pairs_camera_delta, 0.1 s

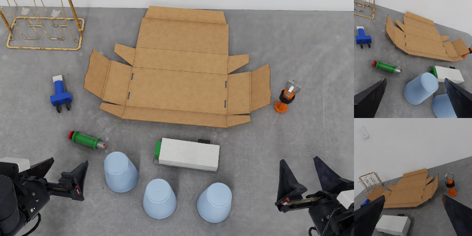R 242 90 660, -26 -82 51, 89 0 46, 88. L -227 96 696, 38 -49 78, 91 2 -42, 88. Camera 853, 1 -45 -89

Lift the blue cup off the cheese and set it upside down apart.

L: position x=+12 y=+0 z=+8 rotation rx=-6.1 ry=-4.7 rz=+7.4
